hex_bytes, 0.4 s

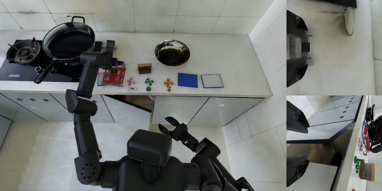R 133 1029 341, -63 38 68, 73 0 68, 50. L -194 905 746, 9 80 60, 99 -1 -14, 45. Camera 961, 0 88 47, 100 0 0

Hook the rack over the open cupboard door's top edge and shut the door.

8008008008008008006327FF7FD8248198077F4E58
